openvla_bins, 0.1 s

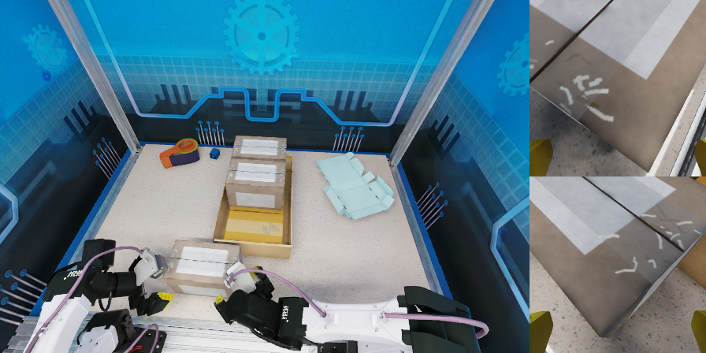R -75 295 689, -50 -8 86, 76 -52 40, 91. L -272 287 700, 66 23 71, 47 61 -64, 91. Camera 818, 0 -65 -76

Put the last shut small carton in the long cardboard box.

126 129 131 130 126 127 250 130 128 130 133 132 126 254
